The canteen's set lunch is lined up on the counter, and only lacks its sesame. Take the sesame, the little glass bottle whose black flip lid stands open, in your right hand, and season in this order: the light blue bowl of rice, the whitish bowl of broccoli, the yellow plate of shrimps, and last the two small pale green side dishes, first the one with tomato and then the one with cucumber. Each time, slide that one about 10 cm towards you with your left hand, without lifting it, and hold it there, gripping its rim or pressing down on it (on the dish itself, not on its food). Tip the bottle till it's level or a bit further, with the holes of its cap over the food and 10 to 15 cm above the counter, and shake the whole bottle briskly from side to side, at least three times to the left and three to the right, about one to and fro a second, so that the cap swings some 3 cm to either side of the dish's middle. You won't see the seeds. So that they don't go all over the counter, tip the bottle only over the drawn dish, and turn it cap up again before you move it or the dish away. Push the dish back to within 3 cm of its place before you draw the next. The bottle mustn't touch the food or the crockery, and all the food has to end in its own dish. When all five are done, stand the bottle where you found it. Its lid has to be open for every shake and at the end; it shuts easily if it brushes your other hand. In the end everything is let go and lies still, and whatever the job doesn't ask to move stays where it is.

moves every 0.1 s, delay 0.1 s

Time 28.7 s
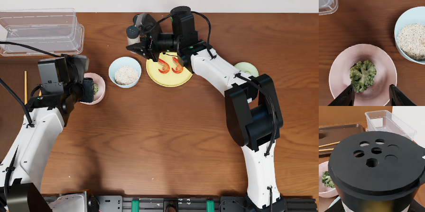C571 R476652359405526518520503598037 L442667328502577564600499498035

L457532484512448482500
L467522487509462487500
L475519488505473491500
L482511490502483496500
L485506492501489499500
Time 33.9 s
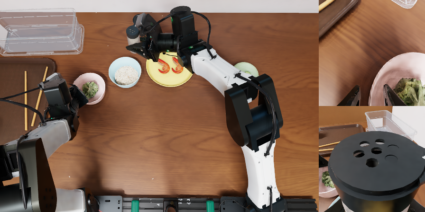C571 R476652359405526518520503598037 L426684329477568570583477550022

L501504495498500500495
L501504495499500499495
L501504496499500499495
L501502498499500500495
L500500500500500500495
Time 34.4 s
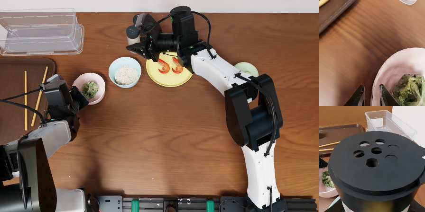C571 R476652359405526518520503598037 L426685328477569569583477551013

L500499500500500500495
L500500500500500500495
L500499500500500500495
L500499500500500500495
L500499500500500500495
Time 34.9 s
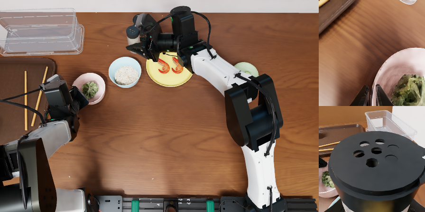C571 R476652359405526518520503598037 L426685328477569569583477551007

R495501497 L500499496500500500508
R491501494 L500499492
R471505481 L500499480
R454509470 L500499470
R438514458498500499490 L501500461
R431513454497501499490 L502500458
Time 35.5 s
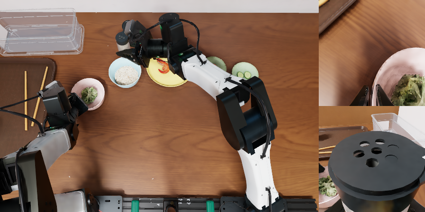C571 R465653351404524516516500599037 L426685321476569568583477551007

R433515458497503499490 L502501459
R436521463496505498490 L502501462
R446526473495506497490 L502501472
R453528482495507497490 L503501480
R471520496497507498490 L502501490
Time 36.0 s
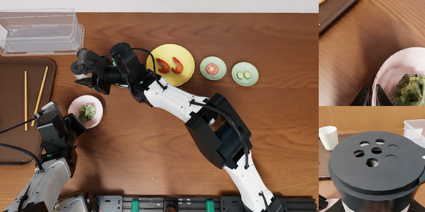C571 R436655328404525510510500600037 L426685305476569568582477552007

R484512505498507499490 L502502496
R494507511499507500490 L502502499
R498507513499506500490 L502502499
R499509511498505499490 L502502499
R498509510498504499490 L502502499
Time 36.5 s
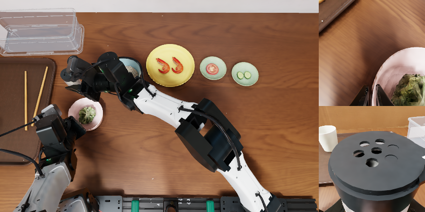C571 R431657326404526513513500599037 L426685304476569569583477551007

R498508509498503500490 L502502499
R498509509498503499490 L501502498
R500511507498503499490 L501502499
R501507505 L501502499
R501502503 L501502499
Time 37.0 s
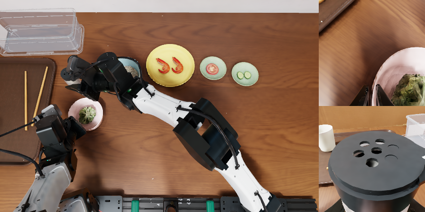C571 R430659327405526514515502599037 L426685304477568569583477551007

R501499502 L501502499
L501502499
L501502499
L501502499
R500499500505498500490 L501500499
R500499500509497500490 L501499499
R500499500525492498490
R500501499539488496490
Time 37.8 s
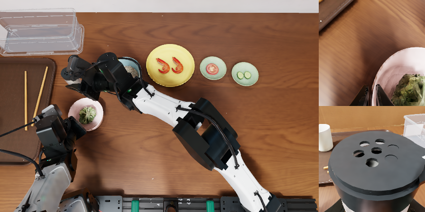C571 R430659328405526516516497599037 L427685304477568569583477550007

R499502498553483495490
R500503499562480494490
R500503499567478494490
R502502500570478495490
R502501499571477495490
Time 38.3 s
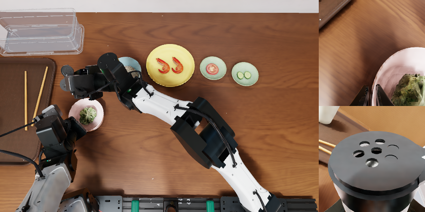C571 R429660328403522511495438578037 L427685303478569569583477550007

R502502498572477495490 L499498501
R502503497568478495490 L499498501
R502505497563479495490 L498498501
R490502501547484496490 L498498501
R478497505533488497490 L499499501
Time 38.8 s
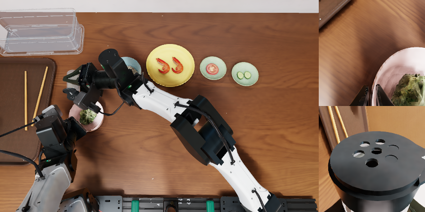C571 R428660328403522504478403506037 L427685303478569569583477550007

R500486498520492499490 L499499501
R528477489512495500490
R543484482506496500490
R547479484505496502490
R519485495505497503490
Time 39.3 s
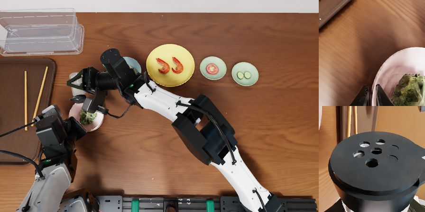C571 R433662326403526502474404486037 L427685303478569569583477550007

R492499500503497502490
R463502505502497502490
R445505508501497501490
R458500500
R478488494
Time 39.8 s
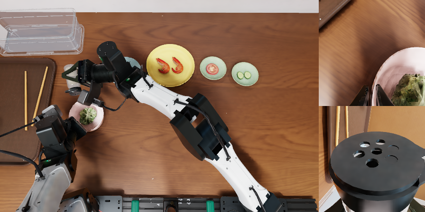C571 R425660331403522502478404482037 L427685303478569569583477550007

R516478489
R542474487
R552483482
R552480487
R521489496502498502490
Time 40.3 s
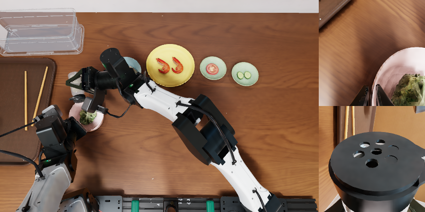C571 R433661326403524502476404484037 L427685303478569569583477550007

R492503499502497501490
R463504505502497501490
R445508507500497499490
R457501500499497498490
R477487494
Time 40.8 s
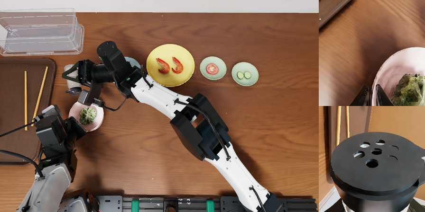C571 R426660331403523501477404483037 L427685303478569569583477550007

R515477489
R542474487
R552483482
R552480487502499503490
R521489495503499503490
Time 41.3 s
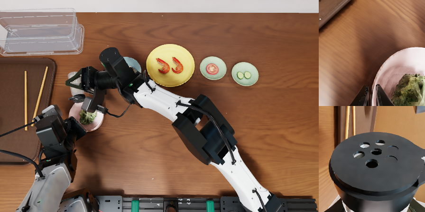C571 R432661326403525501475404484037 L427685303478569569583477550007

R492503499502498501490
R464505505
R445507508
R458500501
R478488495
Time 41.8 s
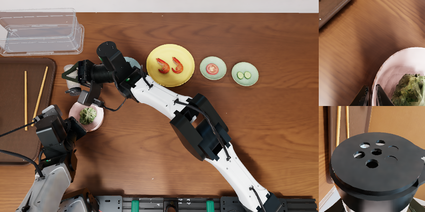C571 R425660331403523502477404482037 L427685303478569569583477550007

R513478490
R537474488
R544488484
R543491489502499502490
R529491494502498502490
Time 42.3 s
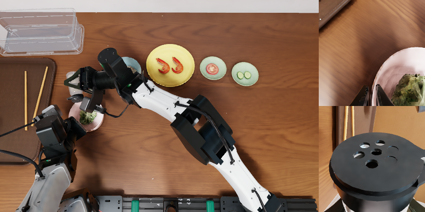C571 R431661327403524502476404483037 L427685303478569569583477550007

R517493493
R508487492501497501490
R505483492502497502490
R505483493502497502490
R505482493502497502490
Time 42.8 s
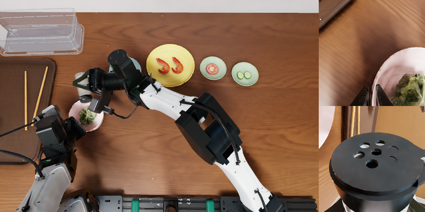C571 R435663327403525502475404484037 L427685303477569569583477550007

R504483494502498502490
R503487497
R502494499
R501502501
R501505501
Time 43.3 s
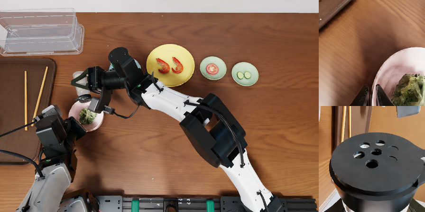C571 R436658325403522500478404482037 L427685303477569569583477550007

R501504501
R501504501
R501503502
R500502502
R500502501
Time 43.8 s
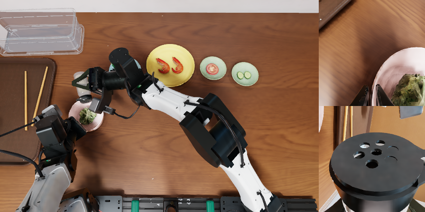C571 R436659325403523500478404482037 L427685303477569569583477550007

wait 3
R498499500496501500490
R497497500491502500490
R493490501475507501490
R489484502460512502490
R485480504446516504490
R483477506439520506490
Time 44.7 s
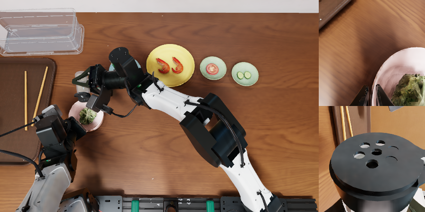C571 R436658326403523502477403507037 L427685303477569569583477550007

R481482503434521506490
R479488500431521506490
R482491499429521506490
R485495500428521506490
R490499500432521506490
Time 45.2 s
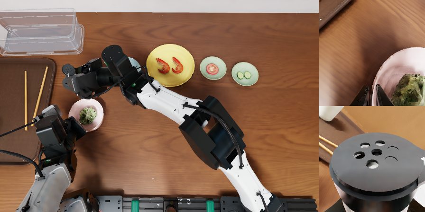C571 R432653328403522510494437578037 L427685303477569569583477550007

R491498501437520506490
R498497501453515505490
R504494502467511504490
R529491509481509503490 L500497506
R553490516489509502490 L500494512
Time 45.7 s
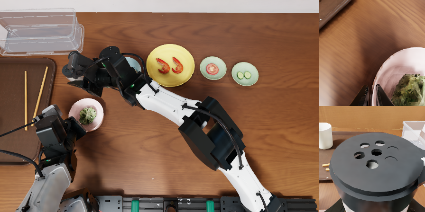C571 R433656329405527514514495599037 L427685303477569569583477550007

R577484527495510502490 L499495526
R589478534499510503490 L501496538
R592479532500508503490 L502498546
R589483526501506502490 L502497548
R586487522501504501490 L502496544
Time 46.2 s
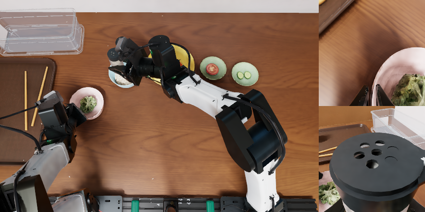C571 R468653343408527529531503595037 L426685316477570568584478550007

R585488521502503501490 L502496540
R585488521502503501490 L502496529
R584490520501502501490 L503497521
R571491515501501501490 L503498511
R558492511502499501490 L504499507
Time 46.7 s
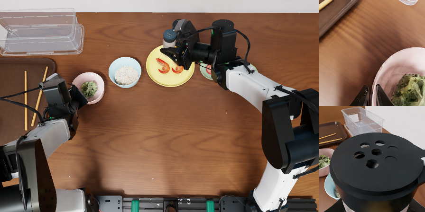C571 R508650357413527541543504590037 L425684329477570568583478551007

R533491503503497501490 L504498504501500499520
R515488500504496501490 L506498505501500499520
R502488498504495501490 L506490504501500499519
R496488497503495500490 L506484502500500499509
R496489498503497500490 L503471501501500499505
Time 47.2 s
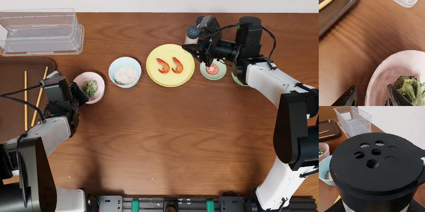C571 R522651359413527542545505589037 L426684330477571567583479551032

R497487500503498500490 L500457503504500500500
R497486501504498501490 L504456505505504502500
R497486501504498501490 L508464504503507504500
R497487501503498501490 L533480503497522510500
R498489501503498501490 L557490505492536516500
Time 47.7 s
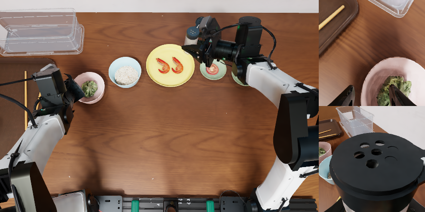C571 R521650359413527541543504590037 L427673329478571566585481549034

R498493500 L579498507490550523500
R499498500 L586503509490557527500
L590510508490562529500
L590518506490564531500
R500502500 L592519504492566530500
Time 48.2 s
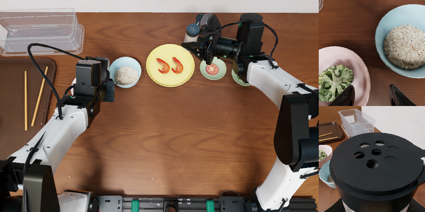C571 R521647359412525540542502591037 L459673333499578562599511487034

R500502500 L592517504495567529500
R500502500 L592516504497568527500
R500502500 L591517503498568526500
R500502500 L580516501499561522500
R500502500 L569514500501554518500
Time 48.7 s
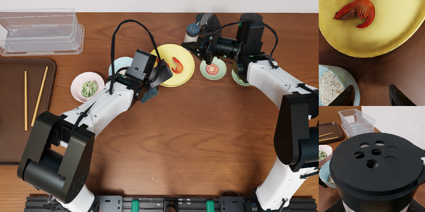C571 R521647359412525540542502591037 L495680336516587547547535419034

R500502500 L545509498501539512500
R500502500 L529507497500527507500
R500502500 L515505495499516503500
R500502500 L511505495499510501500
R500502500 L509505493498507500500
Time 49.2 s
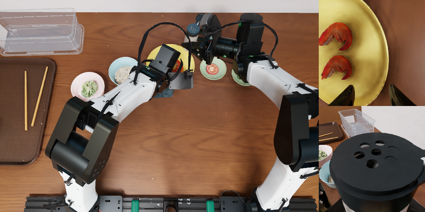C571 R521647359412525540542502591037 L508682338521589541507541409034

L508505493498505499500
R500502500 L508505493497504499500
R500502500 L508505493497504499500
R500502500 L507505494498503499500
R500502500 L505503496
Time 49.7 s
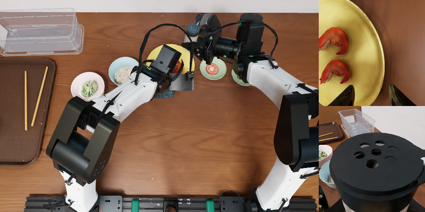C571 R521647359412525540542502591037 L510683337522589539503540408034

R500502500 L502502498
hold
hold
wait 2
L502505501
L504509502
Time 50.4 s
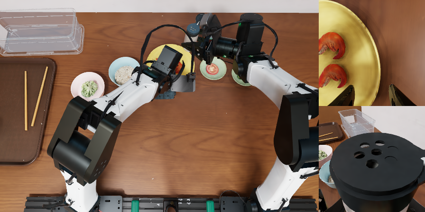C571 R521647359412525540542502591037 L511683337524589538502539408034

L505513503
L506513504
L505511505
L504508506
L503504506
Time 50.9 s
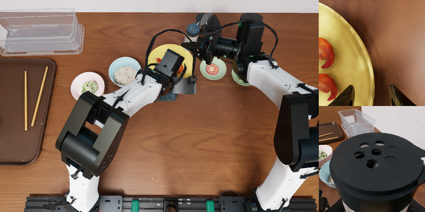C571 R521647359412525540542502591037 L512689337524590537501538407034

L502502506
L502499505
L502497505
L502496505
L502495505
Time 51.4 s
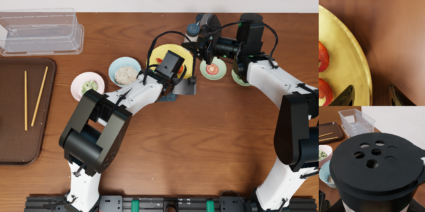C571 R521647359412525540542502591037 L513692337523590537501538407034

L502495505
L501496505
L501497503
L500498502
L500499502
L499499501
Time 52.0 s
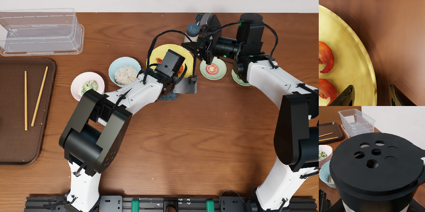C571 R521647359412525540542502591037 L513691338524589538502539408034

hold
hold
L499501498500500501495
L500502495499500500495
L500502495499500500495
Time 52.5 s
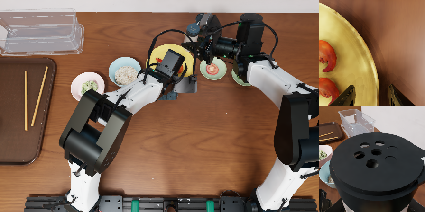C571 R521647359412525540542502591037 L513690339523589539502539408032

L499502496499500500495
L498502496499500500495
L498502496499500500495
L498502496499500500495
L498503496499500501495
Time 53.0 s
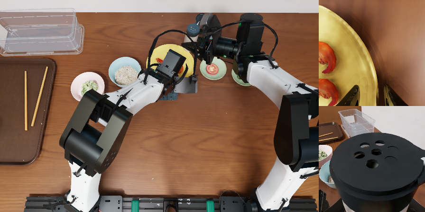C571 R521647359412525540542502591037 L514690339524589539503539408023

L498503496499500501495
L498502496499500501495
L498502497500500500495
L498500498500500500495
L499499499500500500495
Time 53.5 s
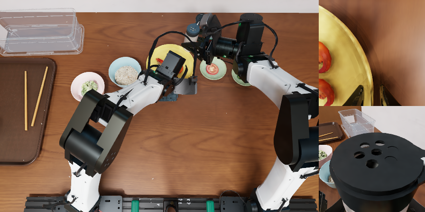C571 R521647359412525540542502591037 L513692338523590538502538408015

L500497501500500500495
L501497500500500500495
L501497500500500500495
L501497500500500499495
L501497500500500499495
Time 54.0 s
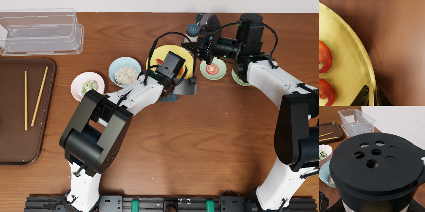C571 R521647359412525540542502591037 L513692338523590538502539408006

L501497500500500499495
L501497500500500499495
R498502499 L501494497500500499508
R496504497 L501491493
R489510492 L502491481
R482517486 L502491471
R474523482 L503492463
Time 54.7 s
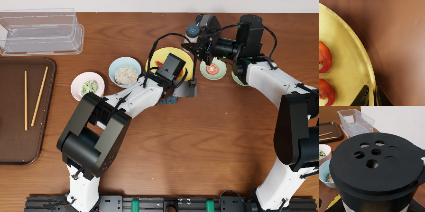C571 R520649358412524541542500591037 L513691333522591536502537407006

R472524481497499500490 L503493461503500499500
R479520486497500500490 L501495463503499499500
R486519490496501500490 L500496465503498500500
R492515496497502500490 L499497476503498500500
R495512498 L498499484503497500500
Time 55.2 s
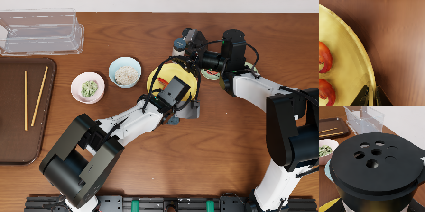C571 R512656353411525539540501591037 L514690315524590536500537407006

R497509499 L498503494503497499500
R497507498 L498506499502498500500
R497505498 L498505501
R497503497 L497504502
R497503497 L497504502
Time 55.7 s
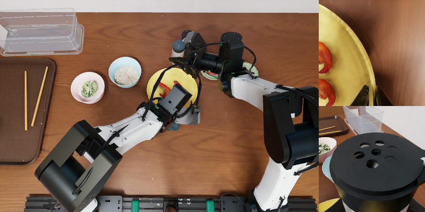C571 R512659353412525540541501591037 L514690312524590537501538407006

R497502497 L497504502
R497502497 L497504502
R497502497 L497504502
R498501498 L497504501
L498503501
L498503500
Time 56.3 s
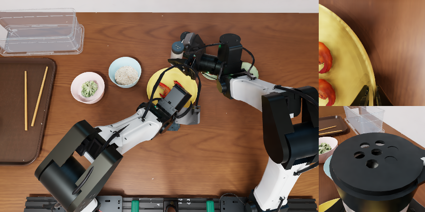C571 R511660352412526540542502591037 L514691313524589538502539408006

L498503500
L498503500
L499502500
L499502500
L499502500
L499502500
L499502500
L499502500
L500502500
hold
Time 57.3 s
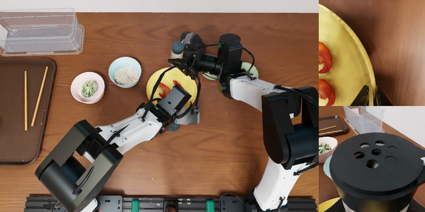C571 R511660352412526540542502591037 L514691313523589538502539408006

hold
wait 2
R500499500504499499490
R500499500508498498490
R500499501523496494490
R500500501537494490490
